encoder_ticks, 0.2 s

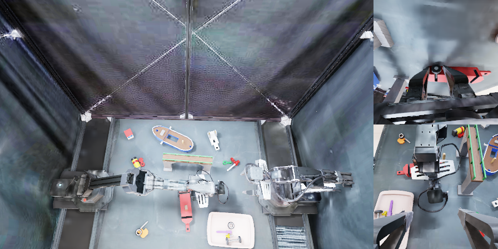R joints -2 -55 43 0 59 0, 1 -243 259, 1 66 -75, 100 -1 1, 65. L joints -1 54 -46 3 98 -11, 0 -36 24, 7 28 -96, -98 -13 -11, 37. Camera -222 6 1251, 44 0 -90, 2 -100 1
2028,1421,2542,2052,2723,2048,65,2034,2667,1528,2081,3159,1925,37

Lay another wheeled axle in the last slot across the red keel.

2036,1425,2543,2050,2720,2054,65,2034,2667,1527,2081,3160,1925,44
